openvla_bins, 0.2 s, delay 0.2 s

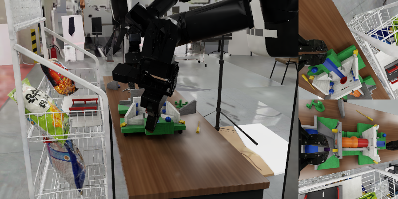R -49 -28 1296, 7 98 -20, -99 5 -10, 12. L 8 89 1001, -7 70 72, 39 -64 66, 3. Camera 438, 0 -96 -29

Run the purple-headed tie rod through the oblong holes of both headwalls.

128 128 128 128 128 128 74 128 127 130 130 129 128 9
